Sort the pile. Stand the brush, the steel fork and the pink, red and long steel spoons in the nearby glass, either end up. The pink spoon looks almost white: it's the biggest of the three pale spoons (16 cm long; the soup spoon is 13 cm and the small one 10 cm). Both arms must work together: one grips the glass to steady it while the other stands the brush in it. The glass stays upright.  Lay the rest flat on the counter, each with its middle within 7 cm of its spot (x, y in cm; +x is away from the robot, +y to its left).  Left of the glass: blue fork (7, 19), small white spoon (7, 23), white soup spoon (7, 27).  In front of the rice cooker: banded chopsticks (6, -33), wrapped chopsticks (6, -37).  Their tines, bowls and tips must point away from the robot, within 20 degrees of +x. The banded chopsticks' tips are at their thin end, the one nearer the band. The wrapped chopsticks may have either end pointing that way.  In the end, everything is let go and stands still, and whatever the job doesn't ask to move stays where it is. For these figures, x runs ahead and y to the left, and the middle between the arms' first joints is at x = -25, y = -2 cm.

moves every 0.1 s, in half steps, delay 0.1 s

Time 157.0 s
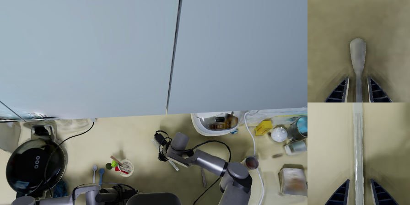C563 R519824342484597520577500564029e583742295 L474829286548587512524500403026e384739260

L500500500
hold
hold
L500500500500500500474
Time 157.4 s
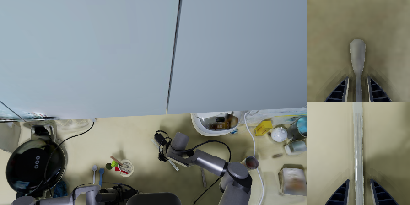C563 R519824342484597520577500564029e583742295 L474829286548587512523500403026e384739261

L500500500500500500474
L500500500500500500488
L500500500500500500494
L500500500500500500494
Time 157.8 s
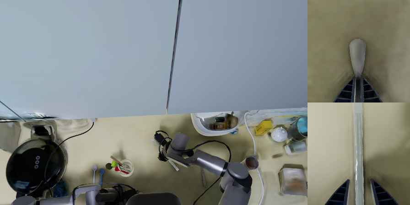C563 R519824342484597520577500564029e583742295 L474829286548587512523500403007e384738261

L500500500500500500494
L500468500
L500436500
L501452504
L501484504
hold
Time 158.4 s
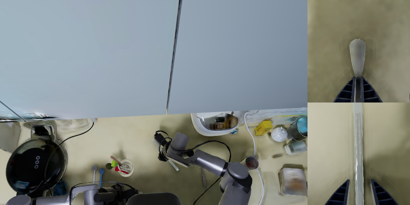C563 R519824342484597520577500564029e583742295 L474821286548587512523500403007e383734261

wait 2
L471500509500484500494
L441500517500468500494
L427504515500462500494
L430502513500462500494
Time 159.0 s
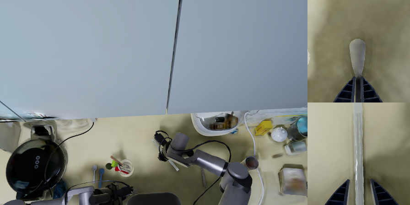C563 R519824342484597520577500564029e583742295 L467821288546587519538500408007e379731256

L430502511500462500494
L430502513500462500494
L430502513500464500494
L429502515500464500494
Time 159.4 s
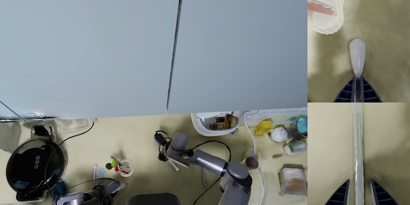C563 R519824342484597520577500564029e583742295 L452821292539586532563500422007e376725246

L431504516499462502494
L432504518499462502494
L436502526500464500494
L436502531500464500494
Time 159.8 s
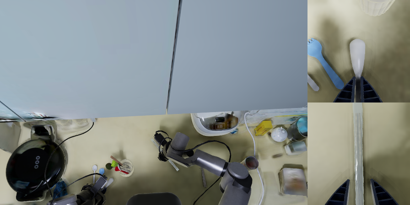C563 R519824342484597520577500564029e583742295 L438822296529587541582500443007e374720240

L442502537502462501494
L446502540501462503494
L451500542500464500494
L451500544500464500494
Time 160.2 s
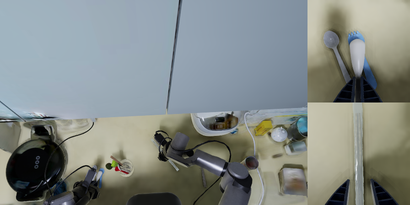C563 R519824342484597520577500564029e583742295 L426822304516587547595500469007e374721239

L470500530502478501494
L478500526502482501494
L472502526500476500494
L470500530500478500494
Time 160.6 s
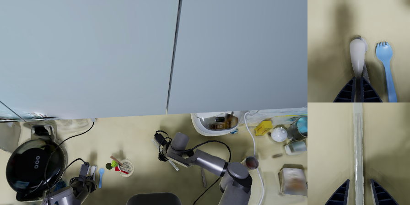C563 R519824342484597520577500564029e583742295 L420822309507587549599500485007e375723240

L483500517501488498494
L492508510503494499494
L494518506500496500494
L494520504498496499494
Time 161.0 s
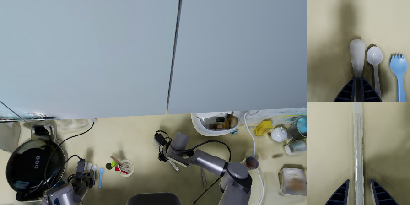C563 R519824342484597520577500564029e583742295 L415823313502586550600500496007e375725241

L495516502500496500494
L497514501e505522493
L498516499500496500494
L495514502
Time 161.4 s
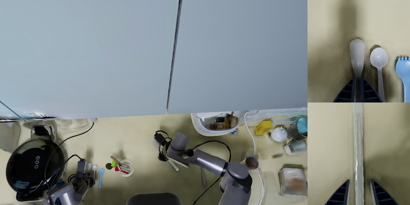C563 R519824342484597520577500564029e583742295 L414826314501586550600500498007e376729240

L497512503500496500494
L497508503
hold
hold
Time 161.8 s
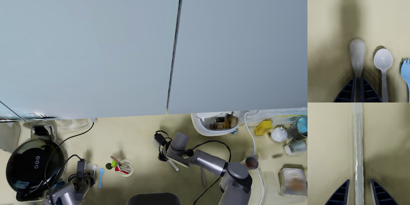C563 R519824342484597520577500564029e583742295 L413828315499586550600500501007e377731240

hold
hold
L503500499500500500520
L503500499500500500520
L501500498498500499514
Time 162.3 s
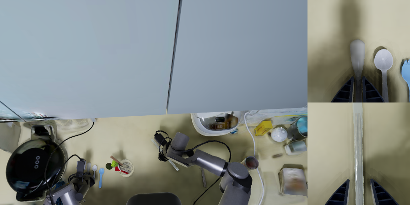C563 R519824342484597520577500564029e583742295 L414828315499586551600500501018e377732240

hold
hold
hold
hold
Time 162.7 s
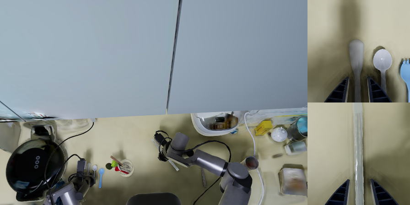C563 R519824342484597520577500564029e583742295 L414828315500587550600500501025e376729240

L500458475
L500416451
L499398442
L500400441
L502442465
